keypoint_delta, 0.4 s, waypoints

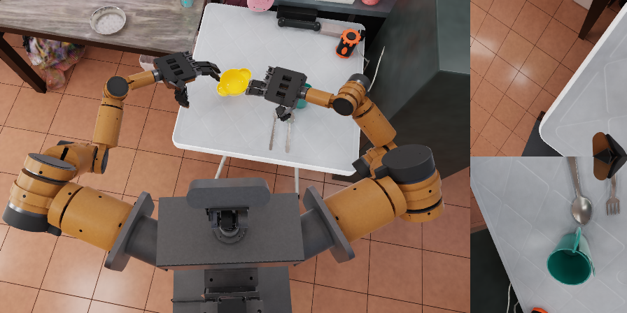R 180 1218 671, 28 96 8, 43 -6 -90, 149, tips -96 -47 167, -178 -203 122, -153 -225 120, -37 -90 43, -19 -109 35. L -164 1233 720, 4 96 -29, 37 26 89, 151, tips -93 46 167, -176 202 123, -160 232 110, -37 90 43, -18 109 35. Camera 1345, 1 94 34, 100 -1 0

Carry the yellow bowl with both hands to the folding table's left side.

R444516523487500502509499503t500500500i501500500m500500500r500500500l500500500 L441518503494499504510500498t500500500i500500500m500500500r500500500l500500500
